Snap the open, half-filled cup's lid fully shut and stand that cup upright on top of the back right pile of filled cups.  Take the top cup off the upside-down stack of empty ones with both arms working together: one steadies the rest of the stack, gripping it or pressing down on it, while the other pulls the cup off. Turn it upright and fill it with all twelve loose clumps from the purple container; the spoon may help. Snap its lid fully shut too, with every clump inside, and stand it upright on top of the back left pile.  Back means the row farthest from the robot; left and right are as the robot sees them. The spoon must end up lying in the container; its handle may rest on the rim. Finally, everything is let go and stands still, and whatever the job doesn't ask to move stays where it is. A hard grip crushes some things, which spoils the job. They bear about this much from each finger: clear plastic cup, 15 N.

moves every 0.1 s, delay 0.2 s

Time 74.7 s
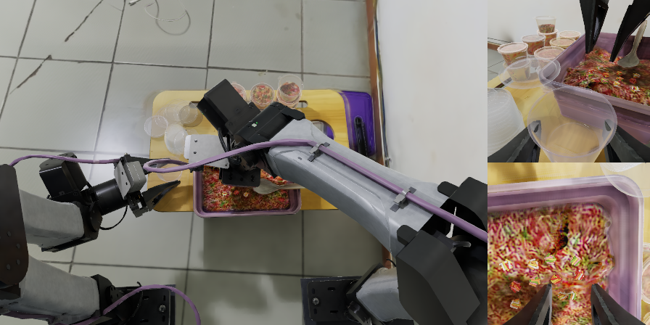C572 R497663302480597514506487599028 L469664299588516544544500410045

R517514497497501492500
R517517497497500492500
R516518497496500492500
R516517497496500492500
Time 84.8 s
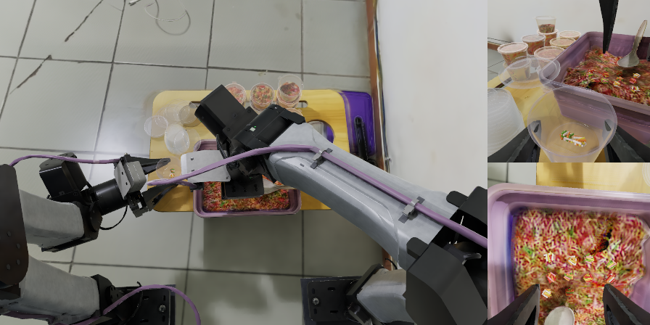C572 R496660294478597503489495599046 L469664299588516544544500410045

R519522494495499490500
R519524493493499489500
R519526493493500489500
R519525493493500489500
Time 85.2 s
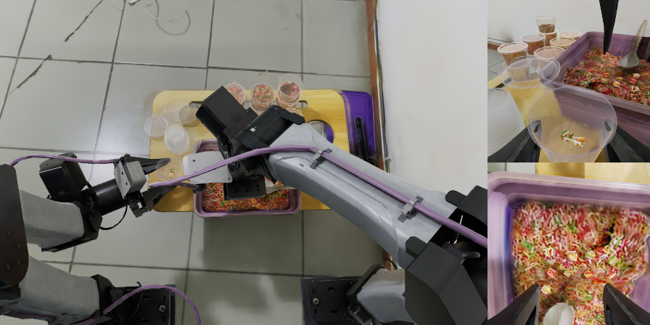C572 R498662294480598503487495599046 L469664299588516544544500410045

R518520494495500491500
R518517494495500492500
R517516494495500492500
R517516494496500492500
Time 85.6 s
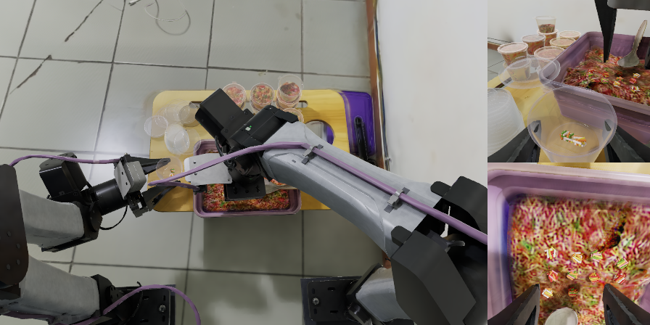C572 R498664293483599501487497599046 L469664299588516544544500410045

R516515494496499492500
R516516494496499492500
R514513495496499493500
R511509496497500495500
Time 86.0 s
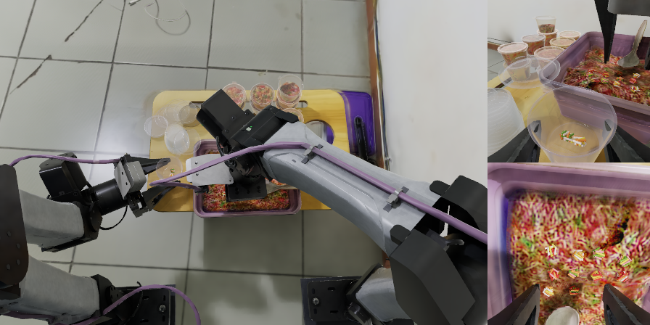C572 R500665293485599500487498599046 L469664299588516544544500410045

R506503497498500497500
R502501499
hold
hold
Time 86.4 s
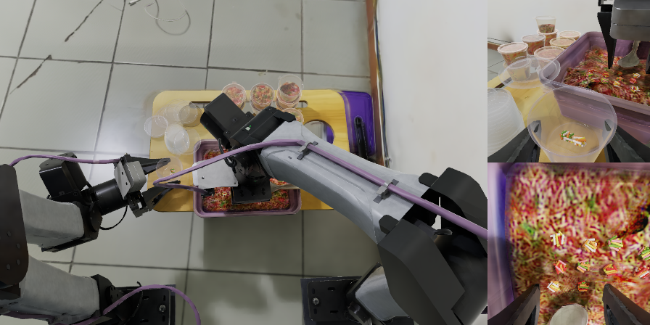C572 R503668292490599497487502599046 L469664299588516544544500410045

hold
R498498501
R498498501
R498498501
R498498501
R498499501
R498498501
R499501501
R500504501499500499500
R500505500
R500507500
R501507499498500499500
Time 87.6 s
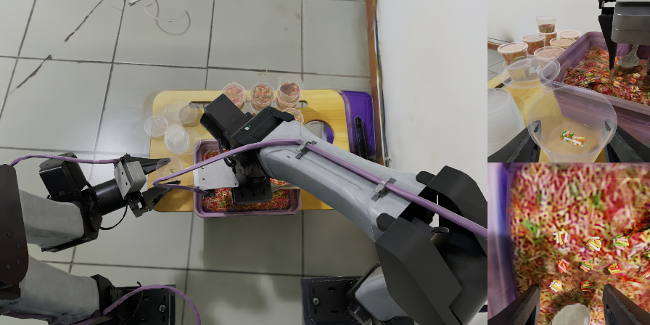C572 R503669291491600495487503599046 L469664299588516544544500410045

R501506499
R500505500
R500502500
hold
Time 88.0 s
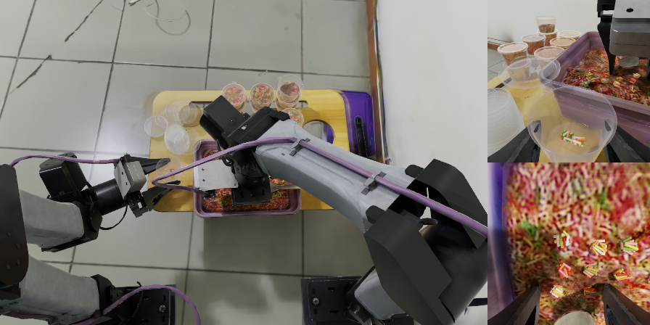C572 R504671291493600494487505599046 L469664299588516544544500410045

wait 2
R500502500500500500495
R500502500500500500495
R500503500500500500492
R500503499499500499492
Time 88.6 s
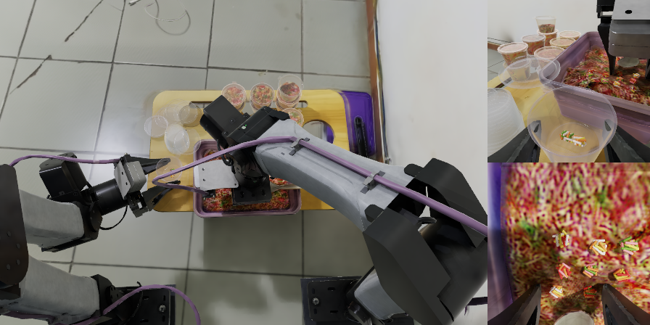C572 R504671291493600494487505599043 L469664299588516544544500410045

R501504499499500499492
R501504497499500499492
R501504496498499499492
R502504496498499498492
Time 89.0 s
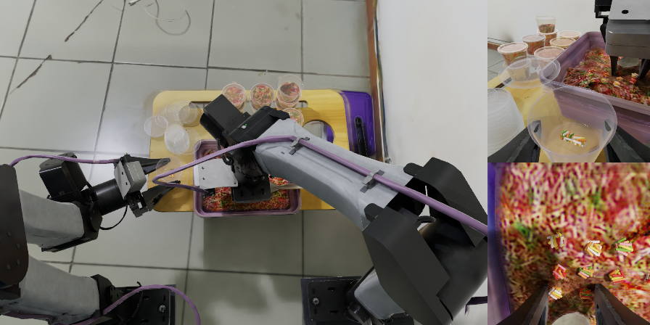C572 R503671292492600494488505599032 L469664299588516544544500410045

R502504495498499498492
R502504495497499498492
R502504494497500498492
R503504495497500499492
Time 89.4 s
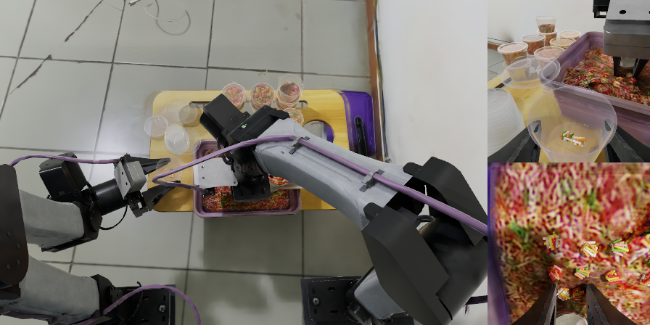C572 R503671292492600495487504599022 L469664299588516544544500410045

R500495496500500501492
R498487498502501504495
R485475500504502511506
R474464504505503517500
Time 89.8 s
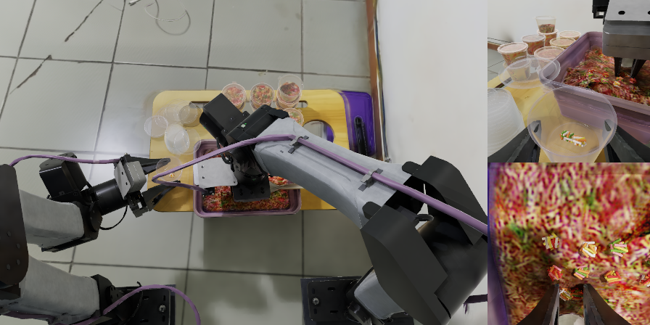C572 R503671293493600495487504599017 L469664299588516544544500410045

R461458508506504521500
R452457511506505523500
R447459514506506524500
R446459515505506524500
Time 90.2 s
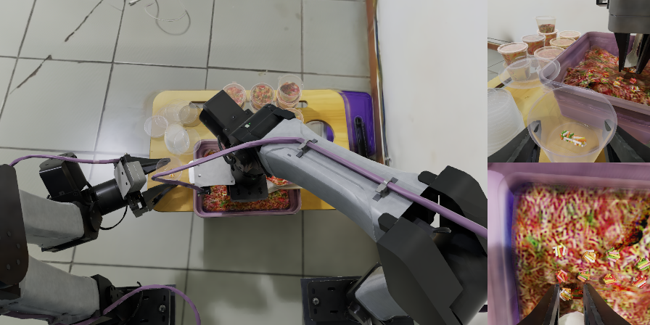C572 R500667291485599494488504599017 L469664299588516544544500410045

R446459515505507524500
R446459516505506524500
R446461515505506524500
R449463514504505522500
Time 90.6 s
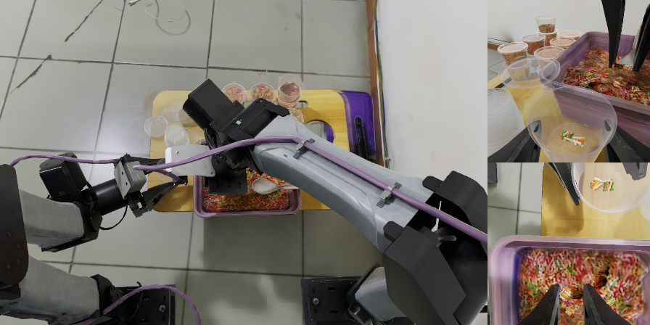C572 R488660293468595496491502600017 L469664299588516544544500410045

R453465514504505520500
R461468512504504517500
R467477511503504514500
R472485510502503511500
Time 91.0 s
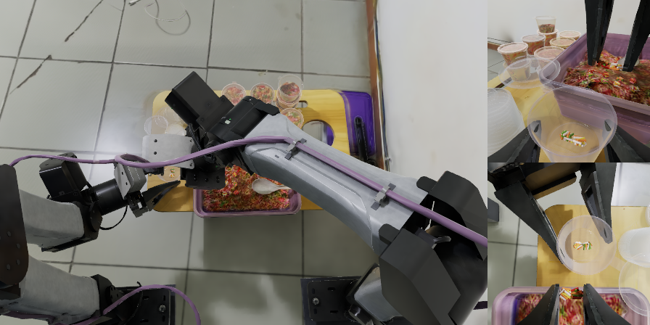C572 R475654295453588498495500600017 L469664299588516544544500410045

R476487509502503509500
R480489509503502507500
R483487509503502507500
R484487509504502506500
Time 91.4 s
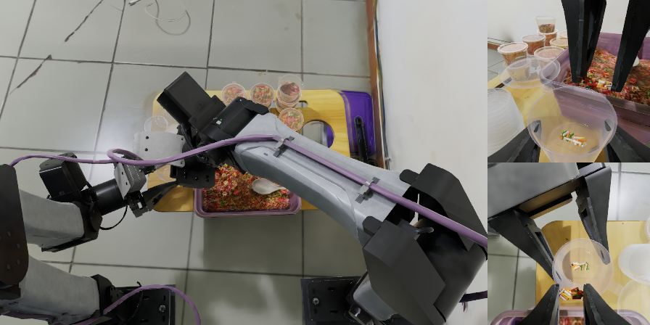C572 R471655296450586496497502600017 L469664299588516544544500410045

R486488509503502506500
R486489509503501505500
R486489509503501505500
R487488508504501505500
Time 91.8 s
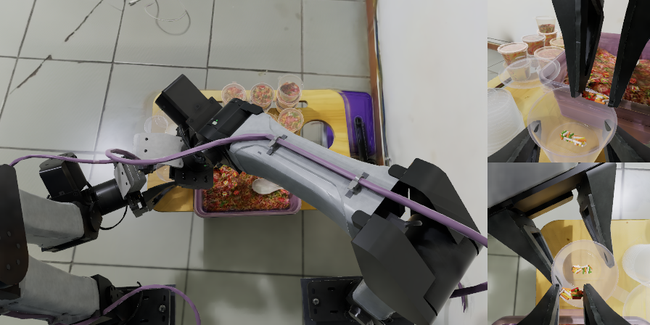C572 R470657296451587495497504600017 L469664299588516544545500410045

R489487507504501505500
R489487507504502505500
R489487507504502505500
R490487507504502505500
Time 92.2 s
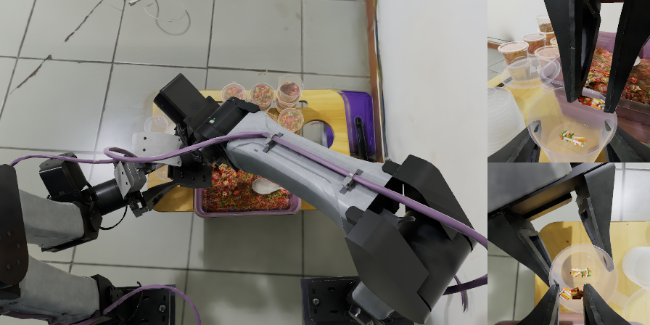C572 R469658296451587494497505600017 L469664299588517544545500411045

R490487507504502505500
R490487507504501505500
R492488506504501504500
R494490505503501503500
R497492504
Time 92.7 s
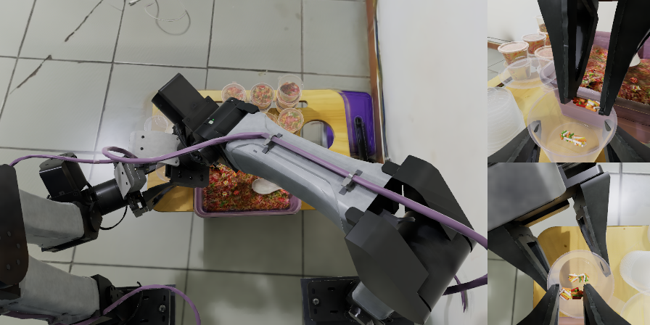C572 R468657297449586495498504600017 L469664299588517544545500411045

R500494502
R501496501
R501497501
R501497501
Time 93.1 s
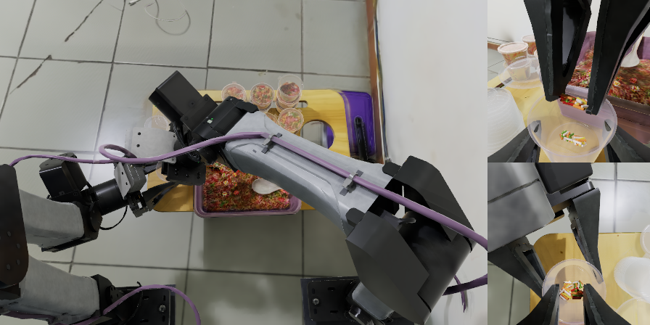C572 R466656298447585497498502600017 L469664299588516544545500410045

R501497500
R501497500
hold
hold
